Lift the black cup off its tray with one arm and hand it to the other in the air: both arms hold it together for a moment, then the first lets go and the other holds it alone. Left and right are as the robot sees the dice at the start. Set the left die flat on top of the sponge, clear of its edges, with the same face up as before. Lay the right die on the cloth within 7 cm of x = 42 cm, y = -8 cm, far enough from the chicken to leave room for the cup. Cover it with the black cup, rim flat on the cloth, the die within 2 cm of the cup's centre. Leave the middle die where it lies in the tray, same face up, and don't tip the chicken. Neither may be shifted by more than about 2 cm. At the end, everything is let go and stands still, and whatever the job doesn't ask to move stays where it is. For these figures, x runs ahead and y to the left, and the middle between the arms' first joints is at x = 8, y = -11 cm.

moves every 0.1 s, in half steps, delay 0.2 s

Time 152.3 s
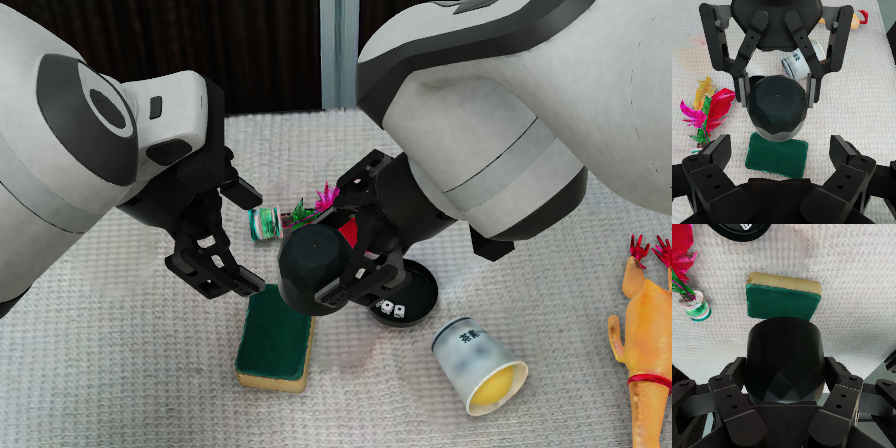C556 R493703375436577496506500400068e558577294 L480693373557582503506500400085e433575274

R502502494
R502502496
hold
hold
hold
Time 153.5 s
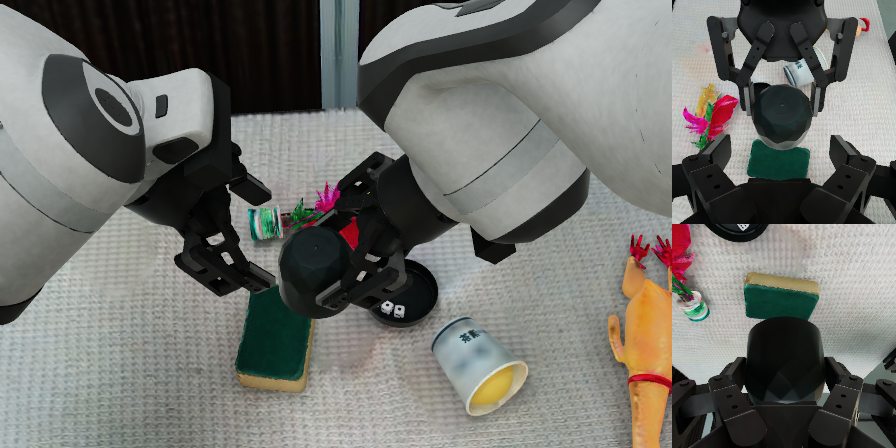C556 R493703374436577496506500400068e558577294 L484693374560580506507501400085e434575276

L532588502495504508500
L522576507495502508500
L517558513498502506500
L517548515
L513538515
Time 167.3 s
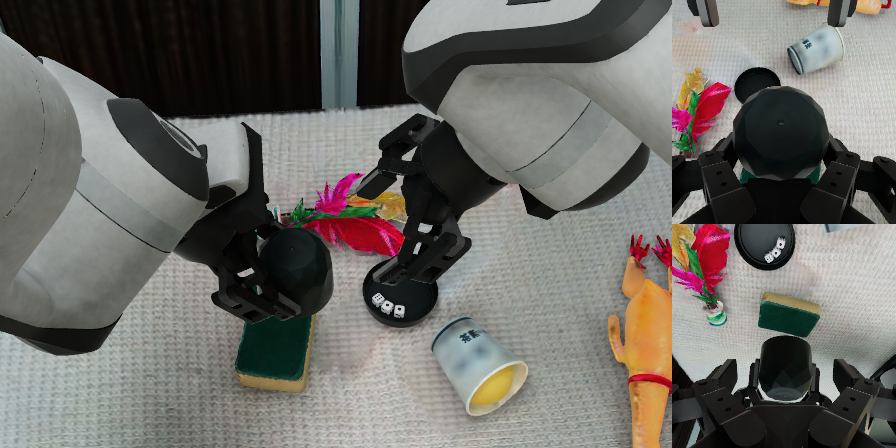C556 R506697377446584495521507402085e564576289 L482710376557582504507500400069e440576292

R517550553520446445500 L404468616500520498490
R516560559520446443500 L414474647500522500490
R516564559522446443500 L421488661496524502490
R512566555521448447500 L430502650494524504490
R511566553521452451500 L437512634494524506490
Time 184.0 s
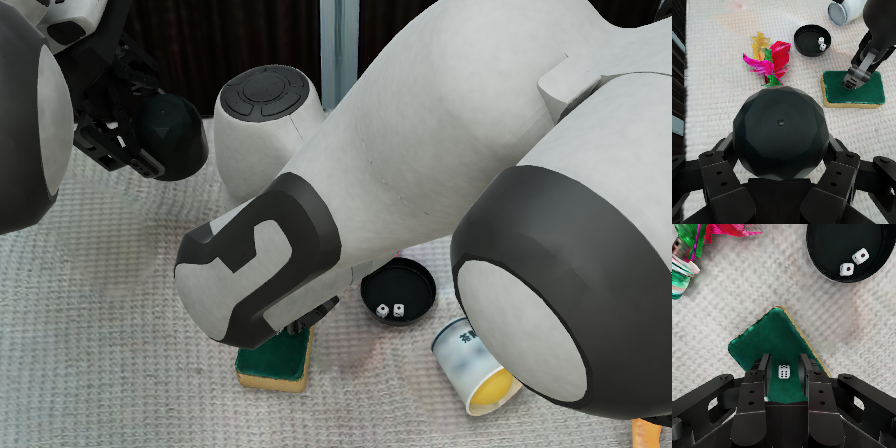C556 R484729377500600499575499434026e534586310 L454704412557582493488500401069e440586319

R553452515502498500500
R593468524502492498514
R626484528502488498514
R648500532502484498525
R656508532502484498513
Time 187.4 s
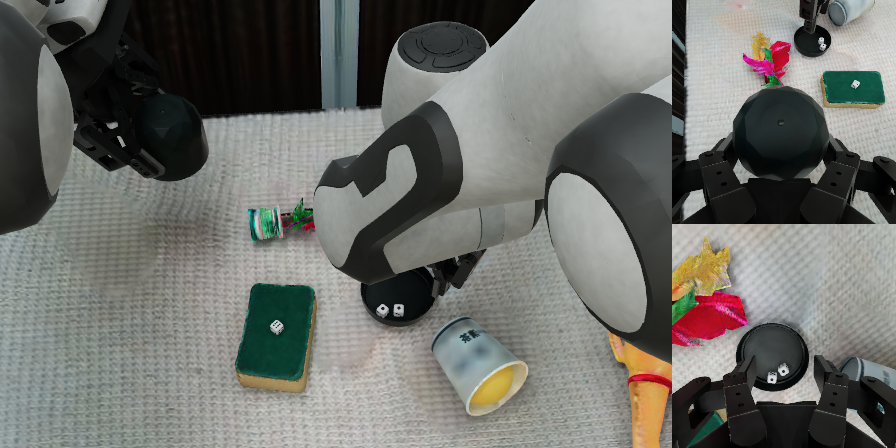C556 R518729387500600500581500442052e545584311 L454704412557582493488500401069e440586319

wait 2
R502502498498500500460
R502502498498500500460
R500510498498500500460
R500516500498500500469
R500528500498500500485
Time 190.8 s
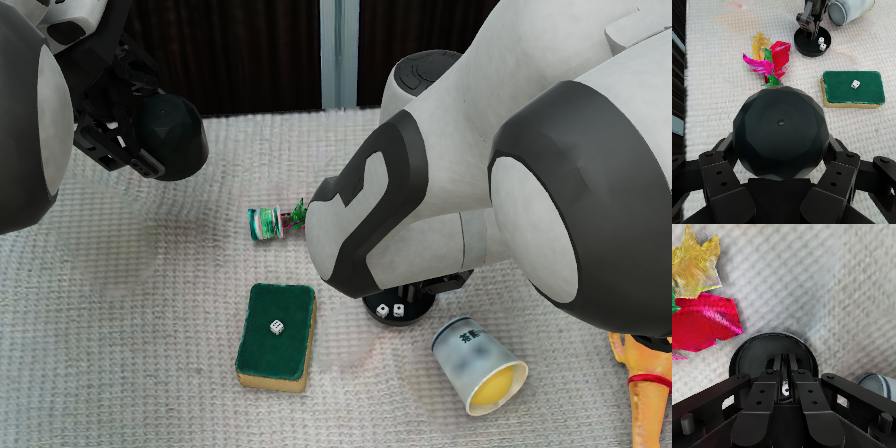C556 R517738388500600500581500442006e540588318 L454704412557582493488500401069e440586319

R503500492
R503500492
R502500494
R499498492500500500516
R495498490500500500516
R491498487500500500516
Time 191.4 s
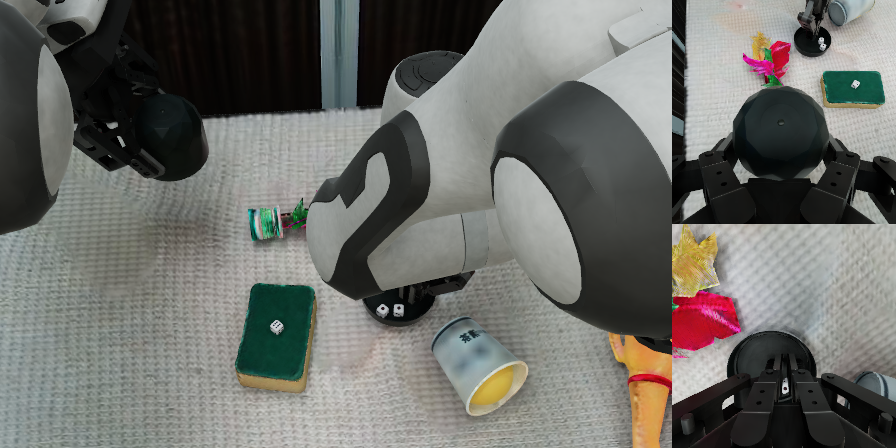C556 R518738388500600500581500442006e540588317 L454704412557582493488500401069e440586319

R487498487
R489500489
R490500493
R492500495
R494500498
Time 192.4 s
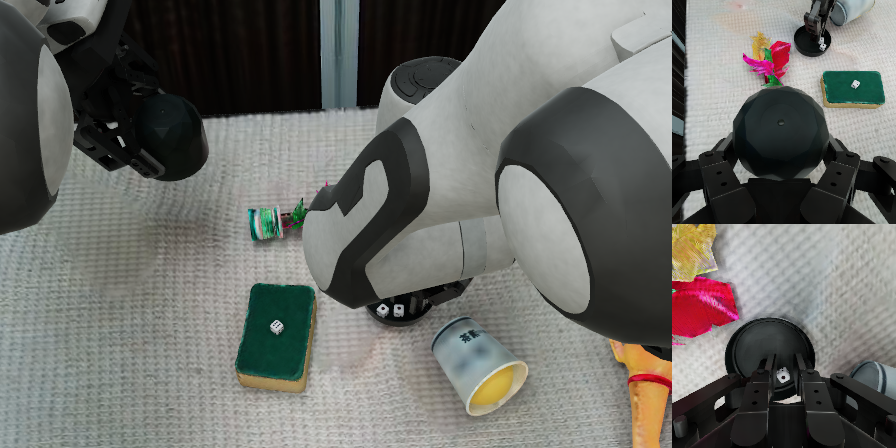C556 R516737385500600499582500443017e540587316 L454704412557582493488500401069e440586319

R492500493
R494500498
R496500500
hold
hold
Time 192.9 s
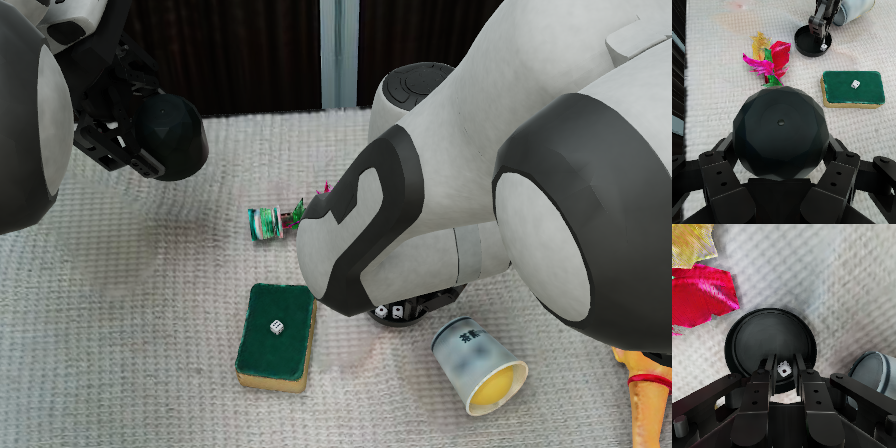C556 R515737383500600499582499443017e540587315 L454704412557582493488500401069e440586319

hold
hold
hold
R504500502
R504500502
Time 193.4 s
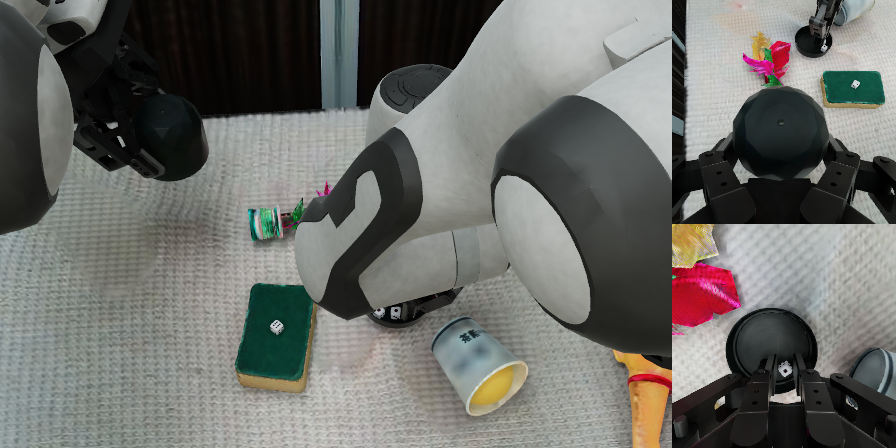C556 R514737383500600500581500441017e540587315 L454704412557582493488500401069e440586319

R504500502
hold
hold
hold
hold
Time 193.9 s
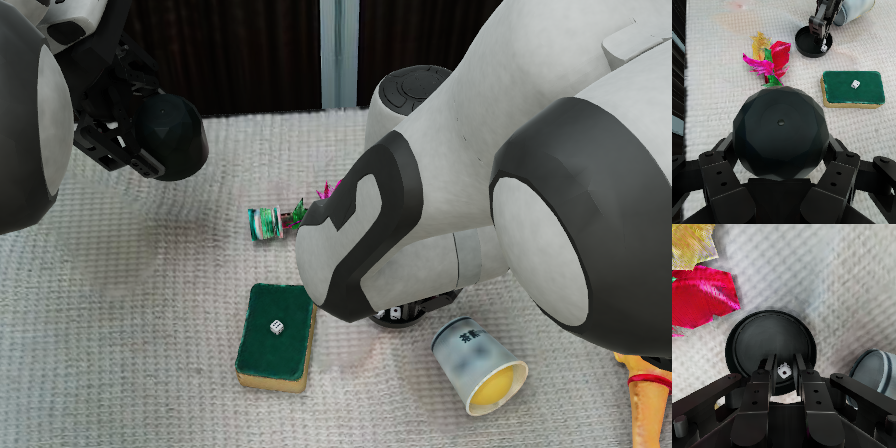C556 R514737384500600500581500442017e540587315 L454704412557582493488500401069e440586319

R500500500500500500483
R500500500500500500483
R500500500500500500484
R500502500500500500487
R500502500500500500487
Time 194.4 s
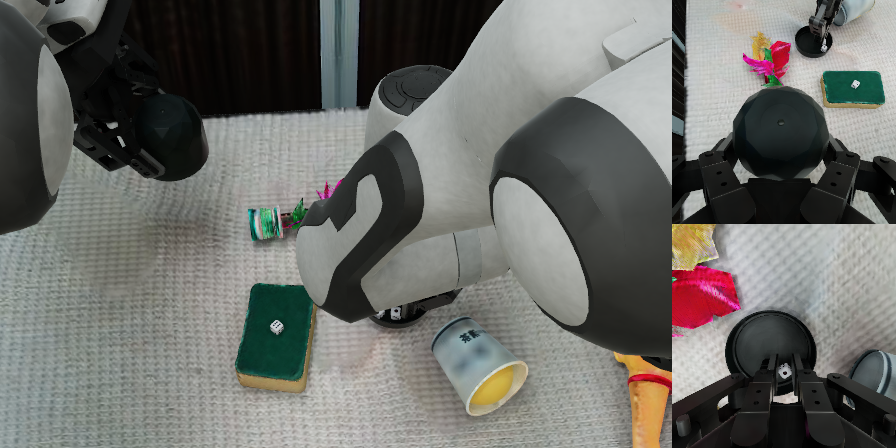C556 R514737384500600500581500442013e540587315 L454704412557582493488500401069e440586319

R500502500500500500487
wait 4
R502488502
R502476504
R502452502
R500432498
R491412479
R484400463
R467416424
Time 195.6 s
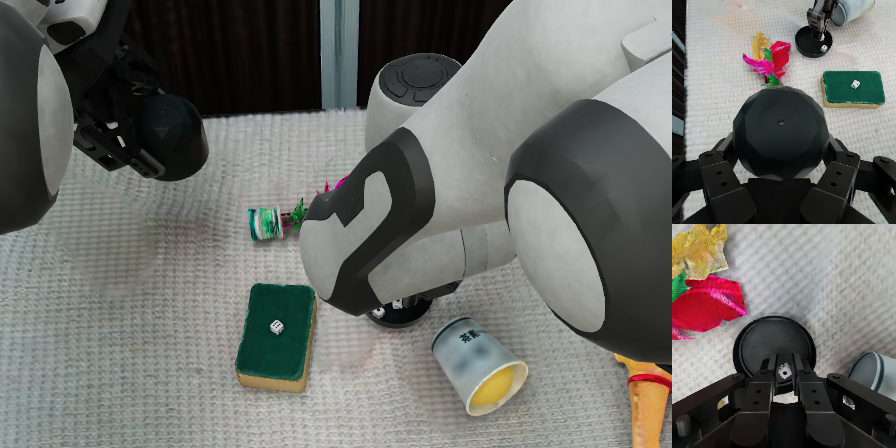C556 R515732385501600502581500442013e543585311 L454704412557582493488500401069e440586319

R453436393
R450482380
R454518381
R470556414
R481580449
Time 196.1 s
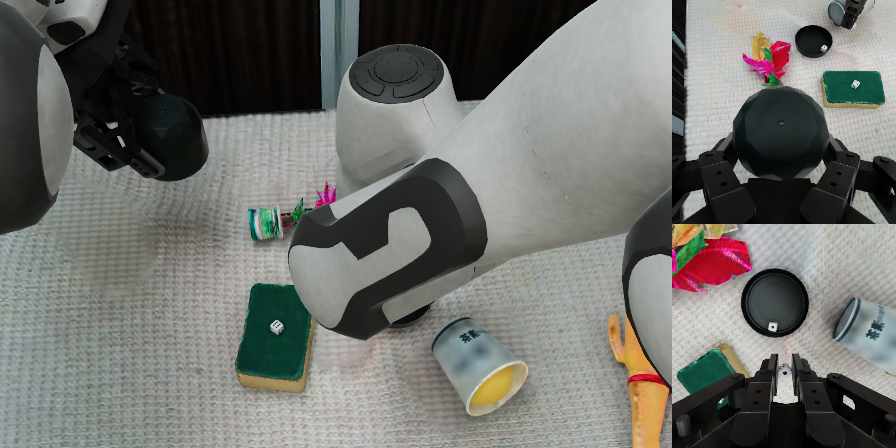C556 R506722370500600501581500442013e548579301 L454704412557582493488500401069e440586319

R491580479
R494574496
R494562506
R491552507
R489534511
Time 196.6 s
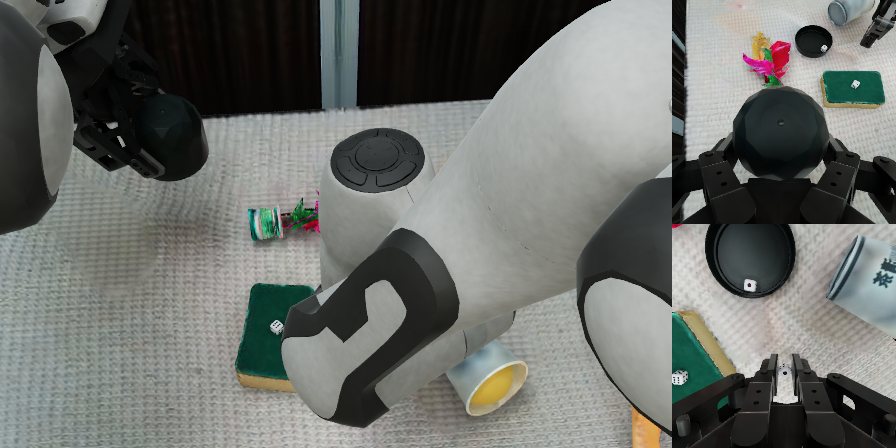C556 R505734362501600501581500441013e544581303 L454704412557582493488500401069e440586319

R489520513
R489512515
R489508517
R489508515
R489508515
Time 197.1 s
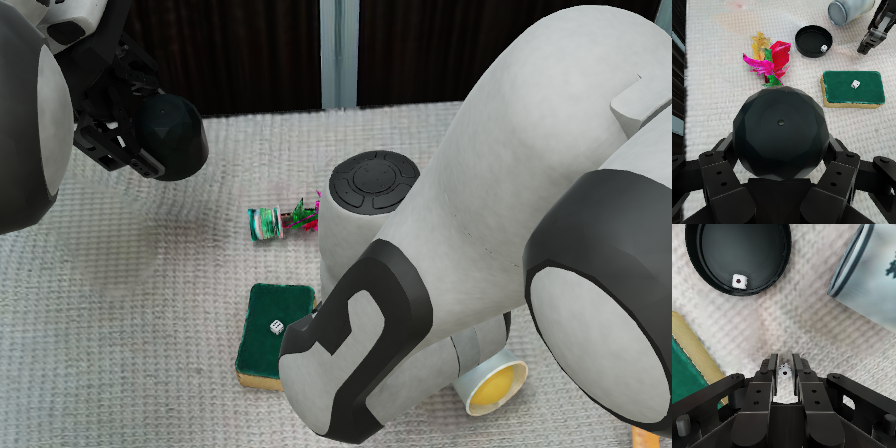C556 R505737361501600501580500441013e540583306 L454704412557582493488500401069e440586319

R491508513
R495508510
R500506506
R502504502
hold
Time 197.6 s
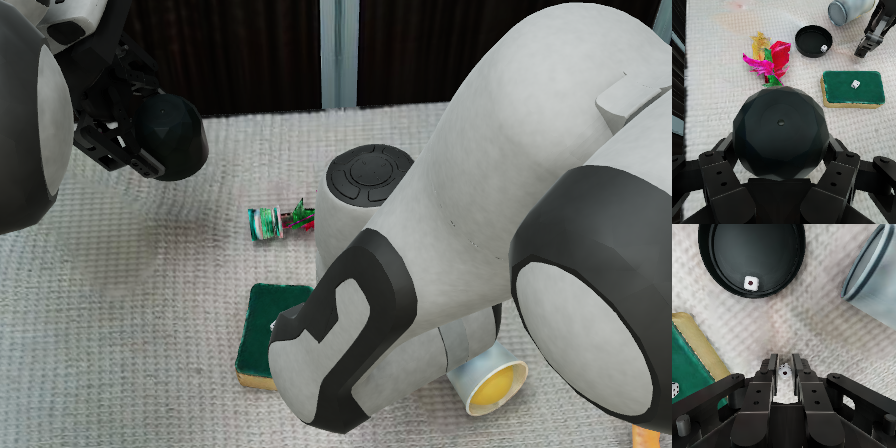C556 R504738364500600501581500442013e539584307 L454704412557582493488500401069e440586319

R500496496
R500496496
R500496496498500500514
R500496496498500500513
R500496496498500500513
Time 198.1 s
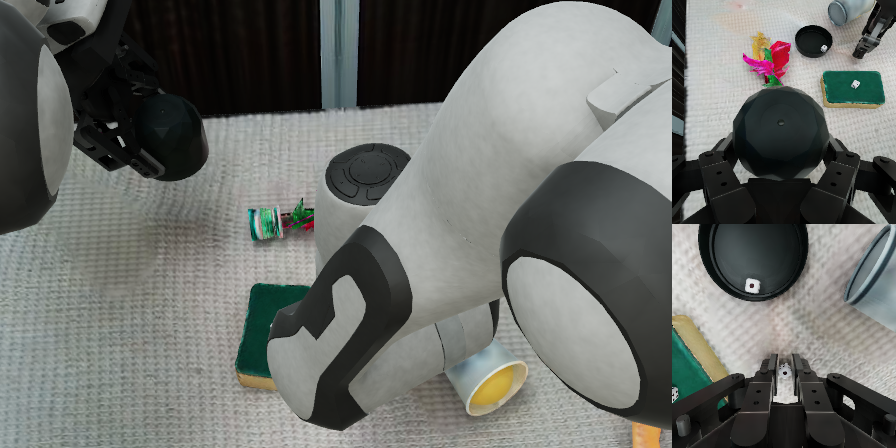C556 R504738364500600501581500442013e538584307 L454704412557582493488500401069e440586319

R500496496500500500507
R500496498
R500496498
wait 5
R500482498
R500468498
R502438498
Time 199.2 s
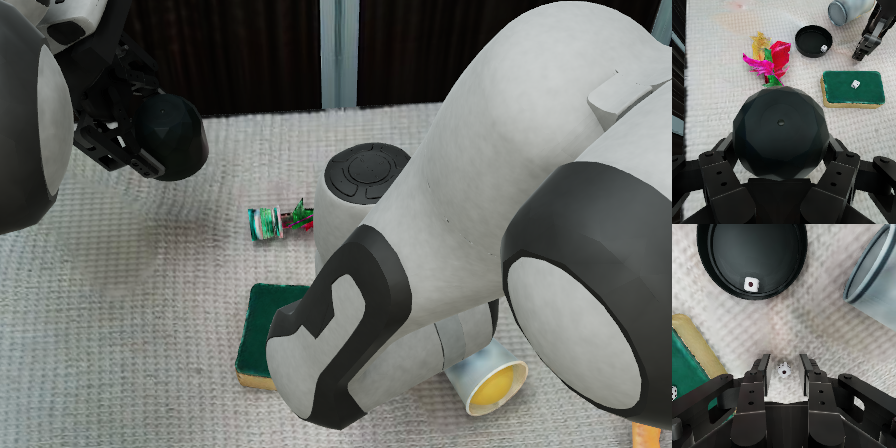C556 R504738364500600500581500442026e540583306 L454704412557582493488500401069e440586319

R504414496
R510378497
R514354495
R546358495502504500510 L511502489500502500490
R578374495502504502510 L522504477500506500490
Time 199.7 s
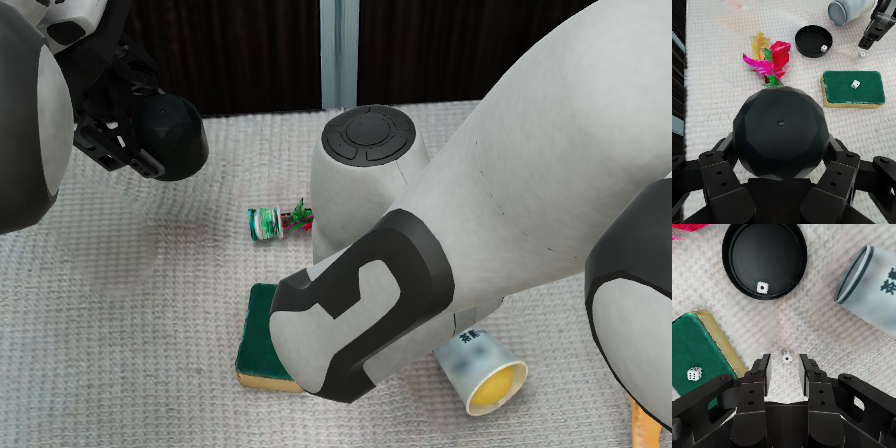C556 R503724365501600499582499443026e549579298 L454704412557582493488500401069e440586319

R628416498502504500526 L547508449500512500490
R666452501502504500517 L569510424500518500490
R688480502502502500532 L597518390502526500490
R694492503500500500520 L615520367502532502490
R678496500500500500527 L624532354502526502490
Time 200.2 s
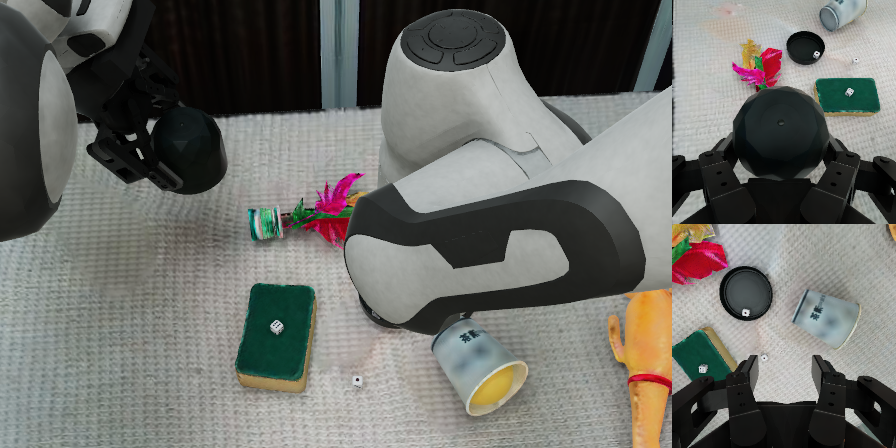C556 R523706367500600500581500441053e569576283 L462706406557581489482499402069e442585316

R660494500502498500515 L624540348504516502490
R620494500502498500516 L607544361504508500490
R588496498502498498506 L594542376
R550498495502498498505 L568532406
R526502494 L548522433
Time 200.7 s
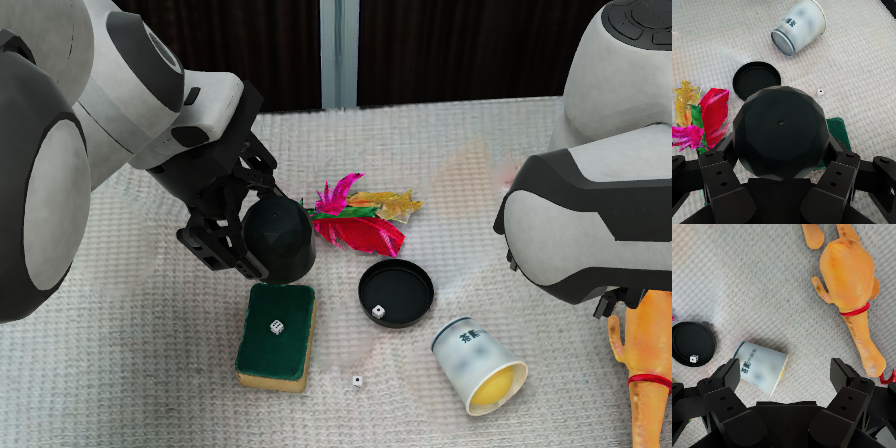C556 R552704368499600499580500441084e578577274 L485715382554582482471498404069e445582308

R512504493 L527508462
R510504493 L511498481
R510504495 L505494490
R510502495 L504492494
R508502495 L504492494
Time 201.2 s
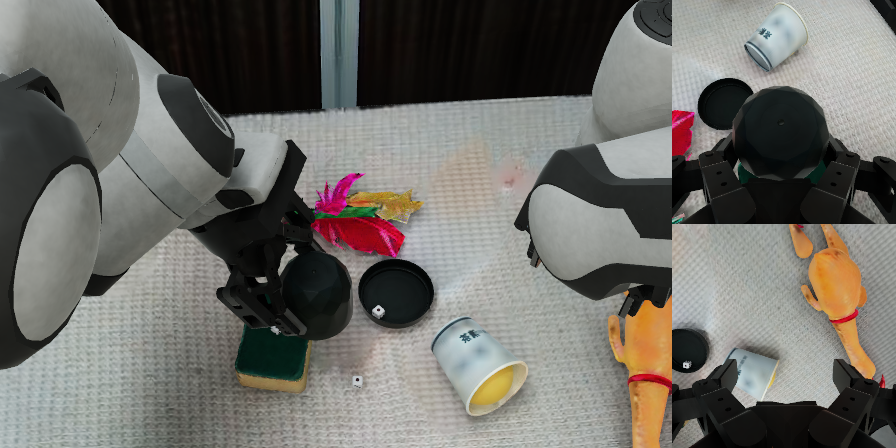C556 R554704368500600500581500441084e579577272 L491719375554582482471498404069e447581306

R506502496 L505492492
L503494492
L500494494
L500496496
hold
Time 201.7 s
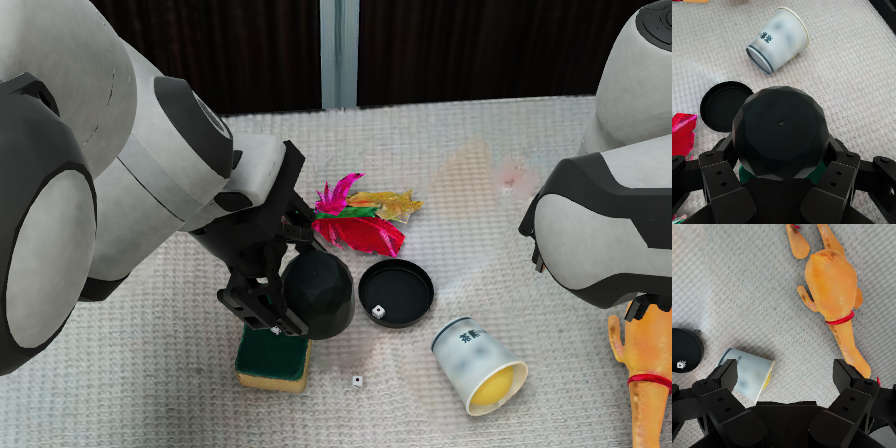C556 R555704367500600500581500442084e579577272 L492718374555582483471500404069e447580305

hold
hold
L500504502
L500504502
hold
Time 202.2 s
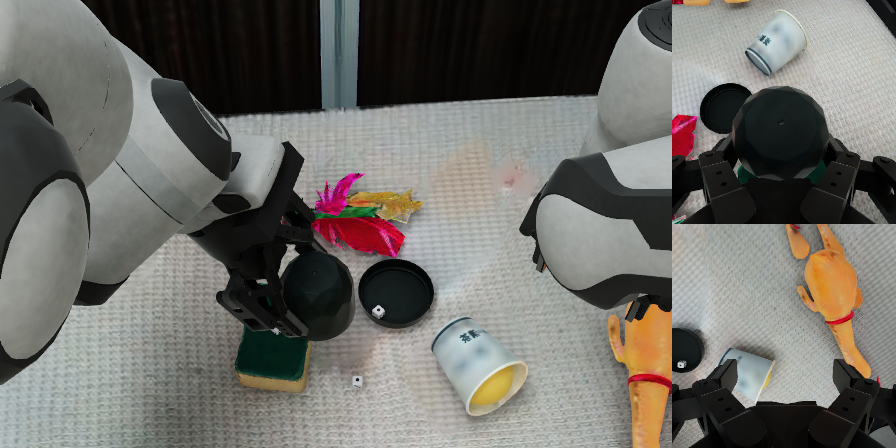C556 R555704368500600500581500442084e580577271 L491717374555582484472500404069e447580303

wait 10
L508506495
L517506485
L536512464
L554516445
L560532438
L558544438
L537562454
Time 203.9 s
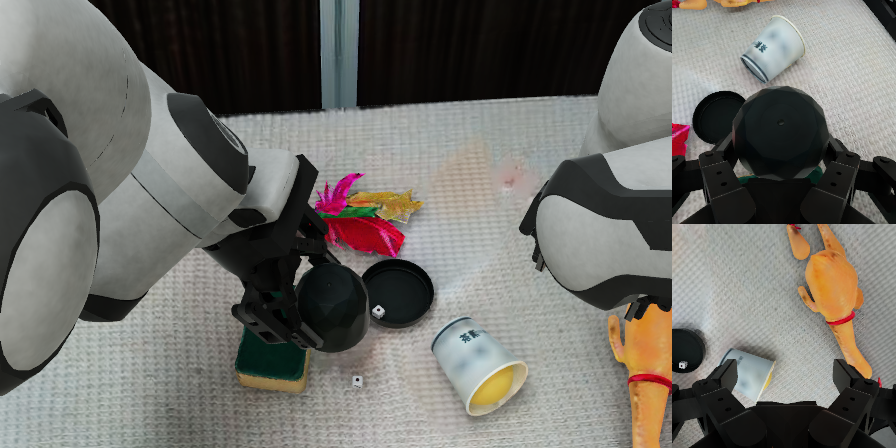C556 R555704368500600500581500441084e580577271 L498720369556581484472500404069e448580304

L520580473
L507580488
L502576498
L504558506
L509542515
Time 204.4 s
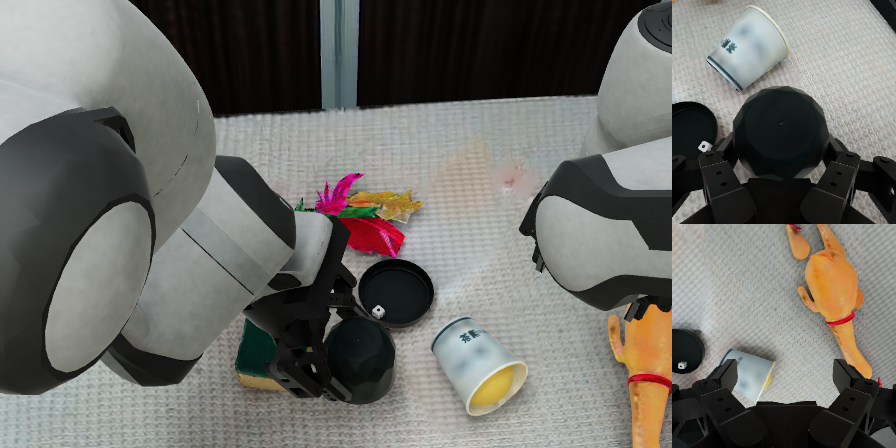C556 R555705368500600500581500441084e579577272 L501732361555582484472500404069e453583308

L511532519
L511526519
L511518515
L511510513
L511504513
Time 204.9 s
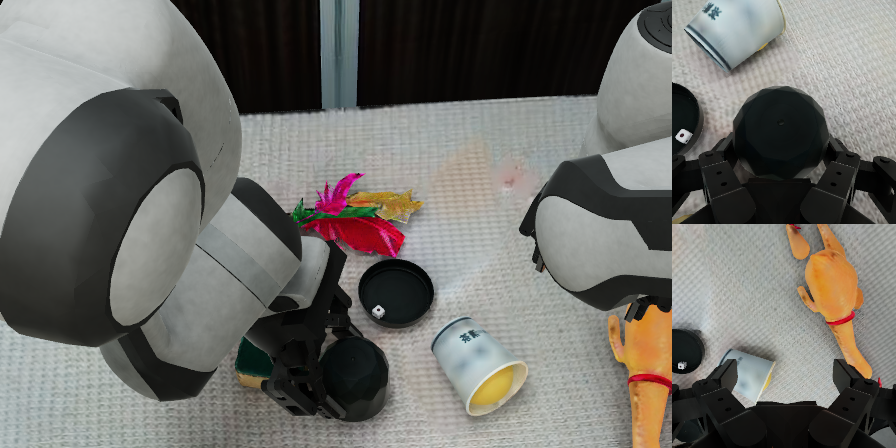C556 R555705368500600500581500441084e579577272 L500738362555582483472500404069e457586314

L511504513
L511504513
L511504513
L509504511
L505504508
L502504504
L500504502
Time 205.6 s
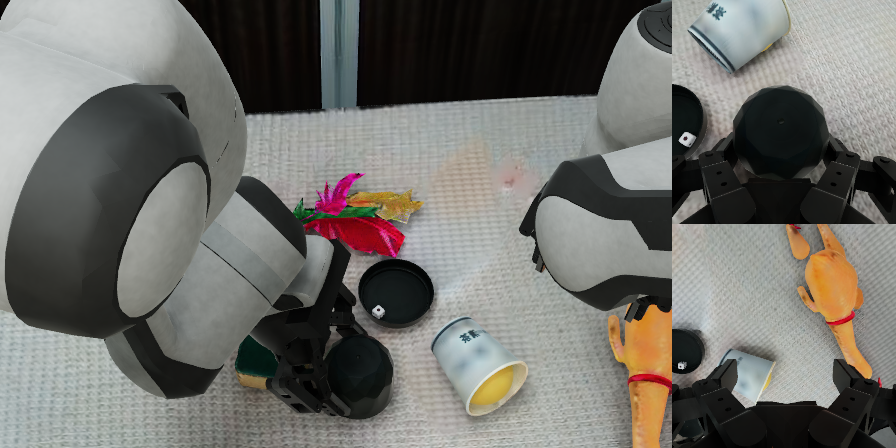C556 R555705368500600500581500441084e579577272 L502738363555582484472500404069e457587316

hold
hold
L498504500500500502516
L498504500500500502516
L498504500500500502516
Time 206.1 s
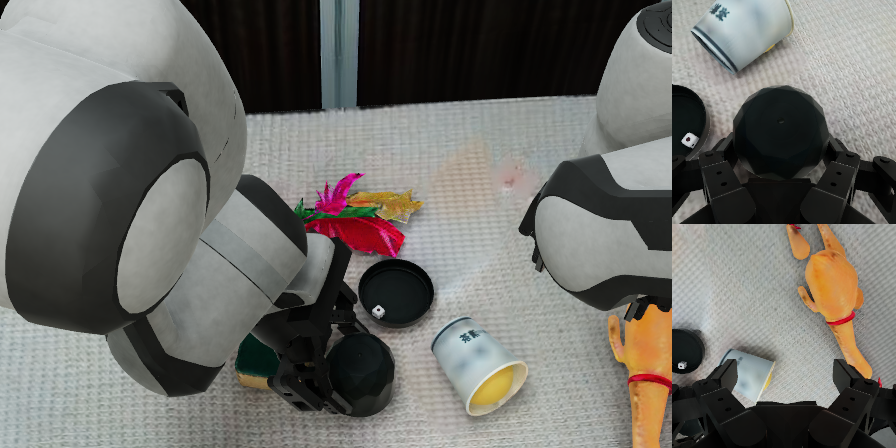C556 R555705368500600500581500441084e579577272 L502739363555582484472500404069e457587316

L498502500500500500509
hold
L500494498
L500492498
L500490500
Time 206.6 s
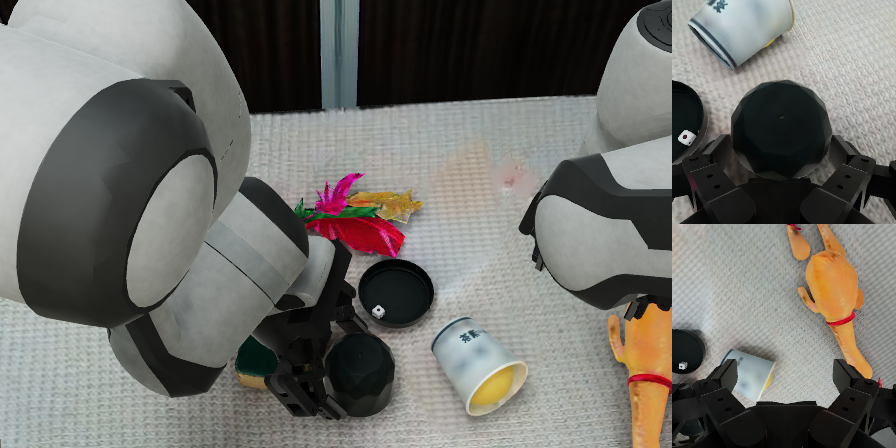C556 R555705368500600500581500441084e579577272 L502740363555582483472500404085e457588317

L500490498
L500490498
L500492498
L490478501
L482464505
L465440508
L451422507
L436396502
L426376497494500502500
L422362493494500502500
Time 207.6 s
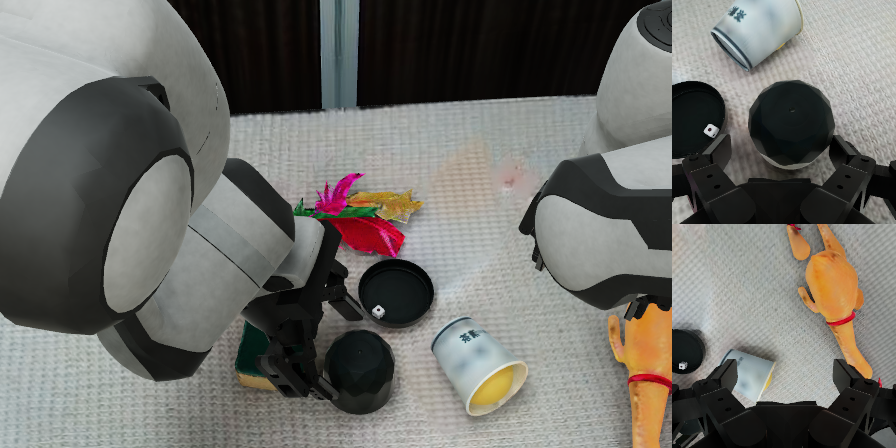C556 R555705368500600500581500441084e579577272 L498733368556582486471503404085e453585312

L423358489494500502500
L437382484494498504500
L449410479494498504500
L468450472494500506500
L480480469492500505500
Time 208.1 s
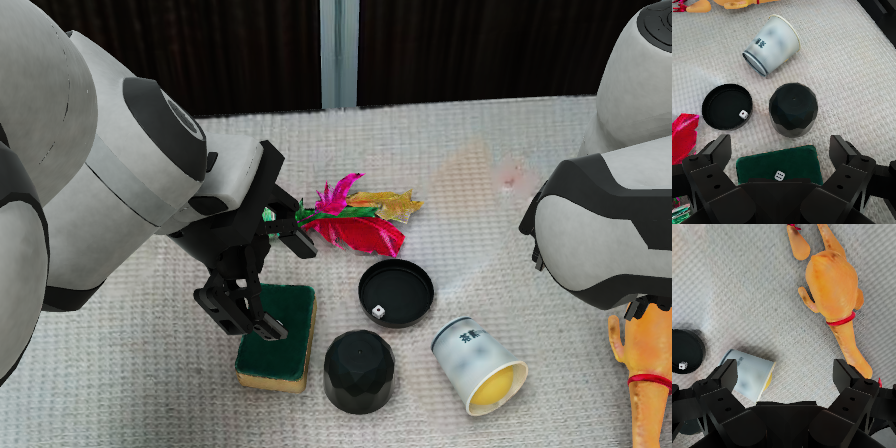C556 R555705368500600500581500441084e579577272 L487710372557581486472504404085e443578297

L486500469491500507500
L488506471491500507500
L488506473491500507500
L488504475491500507500
L489502479494500506500
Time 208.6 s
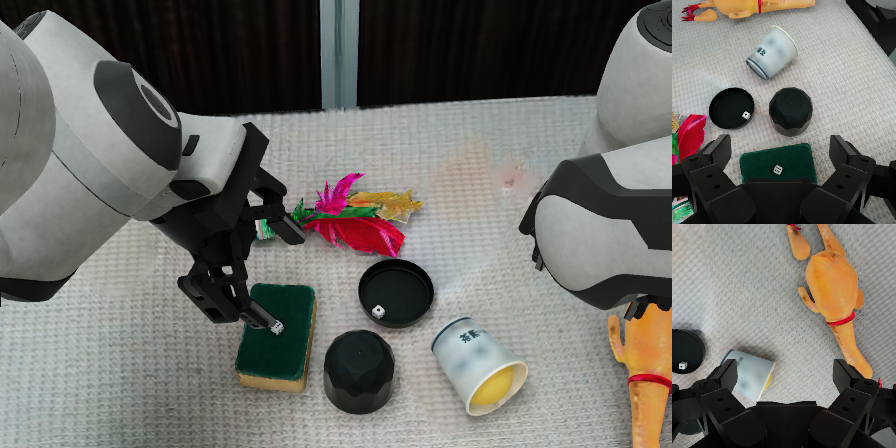C556 R555705368500600500581500441084e579577272 L485707371557581486472503404085e440577292

L493498486
L497494492
L500494496
L502494498
hold
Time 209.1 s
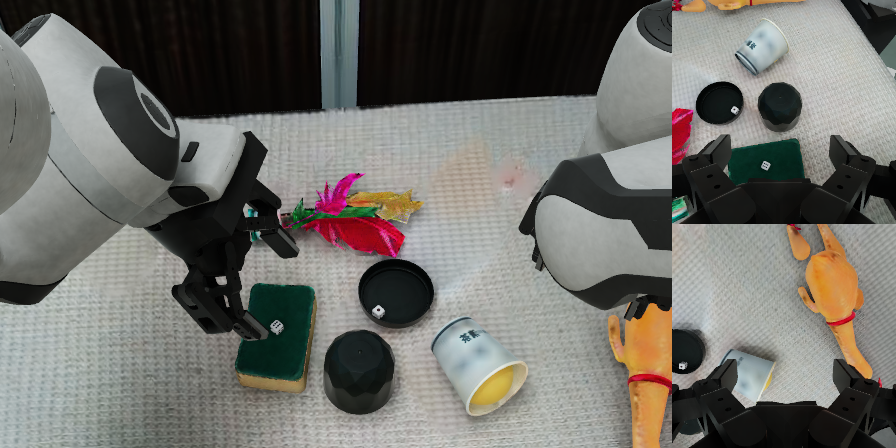C556 R555705368500600500581500441084e579577272 L484708369555582484472500404085e440576291

hold
hold
L502504502
L500504502
L500504502
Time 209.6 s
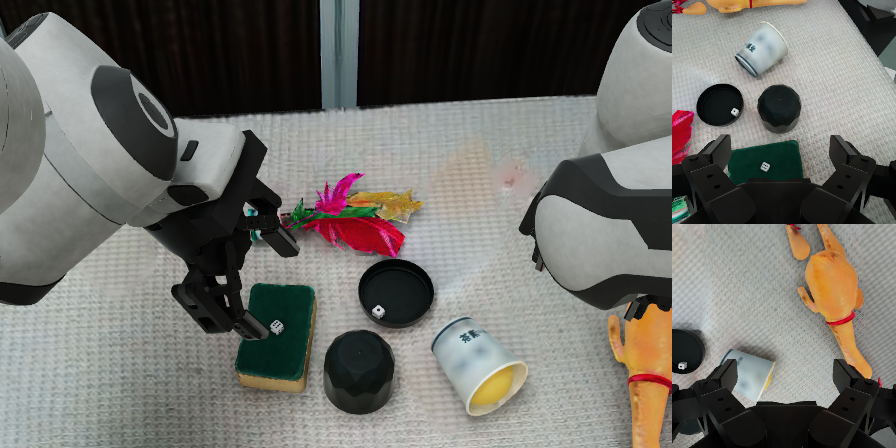C556 R555705368500600500581500441084e579577272 L484707368555582484472500404085e440576290

L500504502
L500504502
L500504502
L500504502
L500504502
L500504502
L500504502
L500504502
L500504502
L500504502
L500504502
L500504504
L500504504
L500502504
L500502504
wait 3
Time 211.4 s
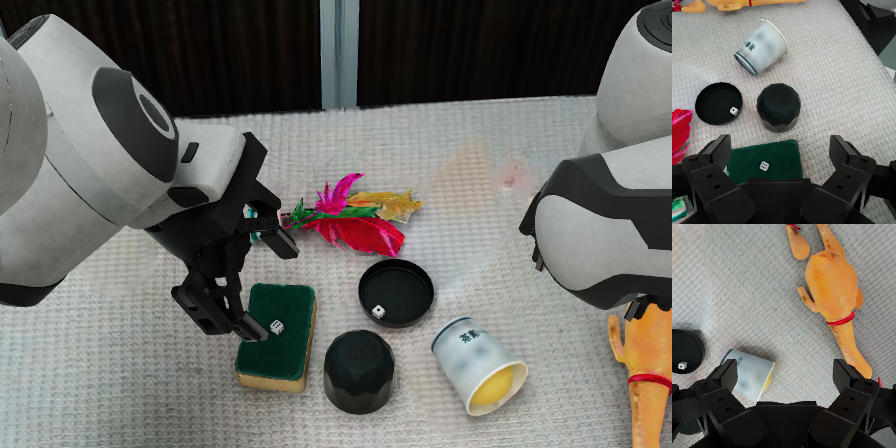C556 R555705368500600500581500441084e579577272 L484707368555582484472500404085e440576291

done
